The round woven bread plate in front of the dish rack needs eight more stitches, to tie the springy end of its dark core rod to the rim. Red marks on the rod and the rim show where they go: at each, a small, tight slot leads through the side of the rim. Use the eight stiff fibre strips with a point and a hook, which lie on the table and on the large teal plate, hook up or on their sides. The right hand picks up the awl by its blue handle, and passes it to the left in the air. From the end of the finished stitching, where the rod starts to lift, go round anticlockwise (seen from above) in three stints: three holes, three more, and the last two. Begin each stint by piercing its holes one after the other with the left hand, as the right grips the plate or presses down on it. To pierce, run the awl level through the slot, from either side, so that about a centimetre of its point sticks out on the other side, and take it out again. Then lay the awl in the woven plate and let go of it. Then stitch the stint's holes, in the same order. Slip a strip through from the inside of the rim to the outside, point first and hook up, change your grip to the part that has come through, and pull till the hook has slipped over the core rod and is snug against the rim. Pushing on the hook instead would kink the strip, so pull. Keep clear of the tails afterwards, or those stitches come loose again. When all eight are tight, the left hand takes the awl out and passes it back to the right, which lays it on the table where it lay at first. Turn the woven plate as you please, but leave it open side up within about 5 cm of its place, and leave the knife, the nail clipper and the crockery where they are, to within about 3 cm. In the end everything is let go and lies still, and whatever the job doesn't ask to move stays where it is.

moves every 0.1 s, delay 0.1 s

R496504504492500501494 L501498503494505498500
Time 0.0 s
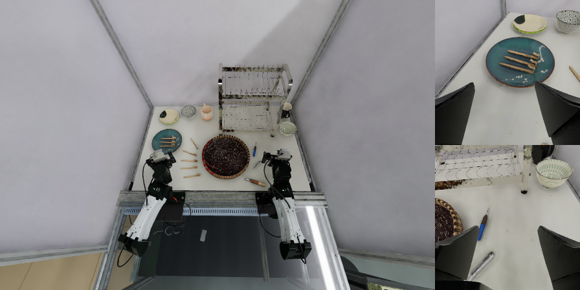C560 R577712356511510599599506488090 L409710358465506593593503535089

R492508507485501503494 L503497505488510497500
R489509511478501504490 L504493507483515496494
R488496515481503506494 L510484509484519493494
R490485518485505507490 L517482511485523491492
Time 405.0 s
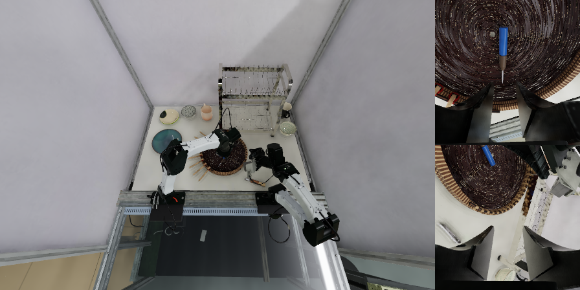C560 R539705351435557551477422559044 L504725358513596525586502448032

R490476496514490498500 L508498503502501497500
R491476497514491498500 L504499501
R490475497514490498500 L502500499
R492475499513492499500 L500500498
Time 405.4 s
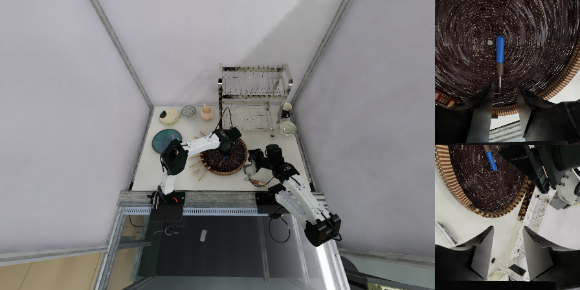C560 R537705348433557548470421554044 L507725360516595528586500449032

R495475502512495500500 L500500498
R496475503512497501500 L499500497
R496474504512497502500 L499500498
R496474504511497502500 L499500498
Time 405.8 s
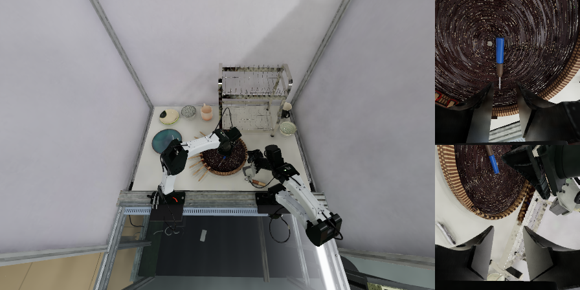C560 R536705347433558546467421552044 L507725360517595528586500449032

R497475505511498502500 L499500498
R497476505510498502500 L499500498
R497478505508499502500 L499500498
R497482504506499502500
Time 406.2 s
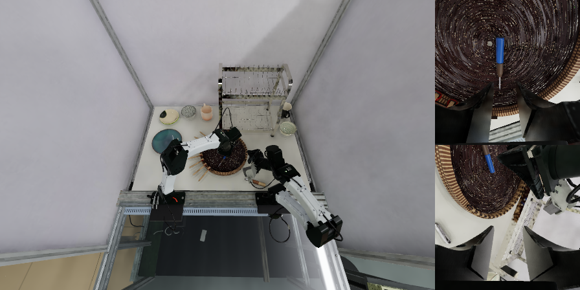C560 R536701348432555549466418546044 L507725360517595528586500449032

R497489503504499502500
R499496502
R499498501
hold
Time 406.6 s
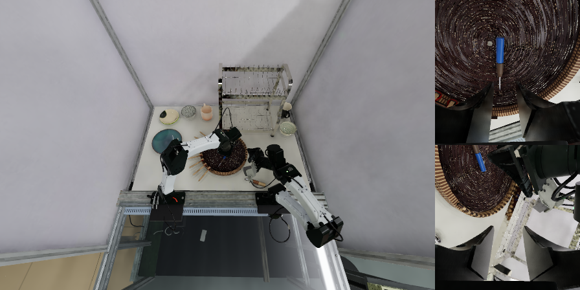C560 R536699348432553550466416542044 L507725360517595528586500449032

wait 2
R500502499
R500502499
R500502499
R499502499
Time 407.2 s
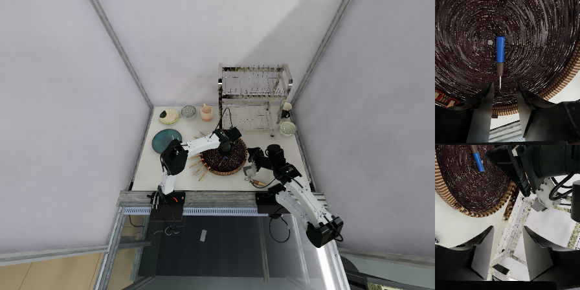C560 R535698348431552550467416542044 L506725360516595528586500449032

R499503499
R500503499
R500503500
R501503500
R500503500
R500503500
R500503500 L497511501500501500500
R500503500 L495522501500503500500
R501503500 L493531501500504500500
